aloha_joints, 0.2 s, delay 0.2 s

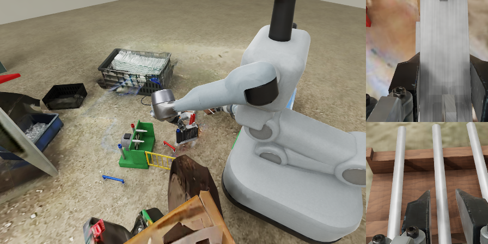R joints -80 53 -10 78 56 27 41, 322 -404 40, 72 -39 -57, -47 -88 1, 20. L joints -2 -75 88 -55 -28 -17 50, 373 -29 108, -36 -44 -82, -77 64 0, 29. Camera -36 773 1090, 34 -62 -71, -88 -48 0
[-0.042, -1.301, 1.543, -0.967, -0.487, -0.292, 0.877, 0.29, -1.394, 0.926, -0.173, 1.361, 0.978, 0.464, 0.709, 0.20]

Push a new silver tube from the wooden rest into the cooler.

[-0.042, -1.302, 1.545, -0.964, -0.486, -0.291, 0.879, 0.00, -1.376, 0.935, -0.171, 1.337, 0.986, 0.459, 0.695, 0.20]
